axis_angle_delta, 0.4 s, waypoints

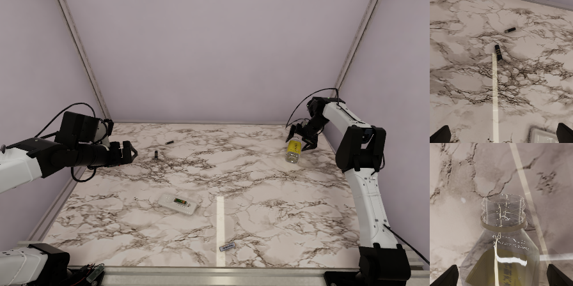R 548 -372 35, 17 28 -94, -35 -88 -33, 81. L 311 304 178, 70 -20 -68, -3 -97 26, 94. Camera -160 8 636, 76 -1 -65, 0 -100 2

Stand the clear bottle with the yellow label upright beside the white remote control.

right position: 0.0 0.0 0.0; rotation: 0.29 -0.76 0.58 0.1; gripper: 4.7
left position: 0.0 0.0 0.0
